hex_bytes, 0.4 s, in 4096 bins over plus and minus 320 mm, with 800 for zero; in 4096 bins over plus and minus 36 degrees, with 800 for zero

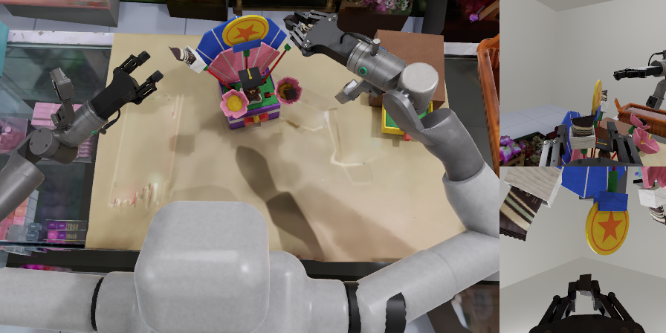R 79 679 501, -72 19 66, -67 5 -74, 19. L -202 748 447, 78 -29 55, 52 -16 -84, 52. Camera 1040, -1 95 31, 100 1 0

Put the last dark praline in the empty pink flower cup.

706A69864493807464E93800800800800800800464
